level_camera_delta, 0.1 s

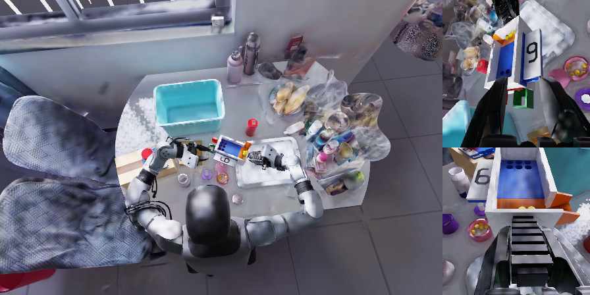R 120 919 330, -86 40 32, 36 3 93, 22. L -61 860 320, 85 52 10, -29 62 -72, 31. Camera 1068, -1 93 37, 100 1 0

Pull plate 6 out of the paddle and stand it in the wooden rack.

R486484493503494504478 L490500503505500499501
